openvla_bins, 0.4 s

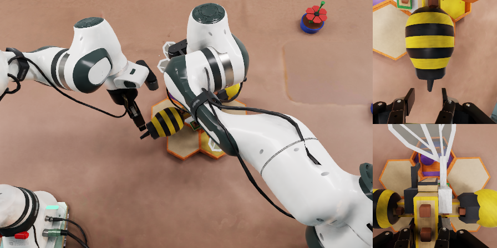R 42 -95 945, -1 37 93, 86 -47 19, 32. L -147 -2 948, 23 67 71, 43 58 -69, 45. Camera 1042, -2 -36 -93

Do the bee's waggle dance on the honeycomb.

128 128 128 128 128 128 0 128 128 128 128 128 128 131
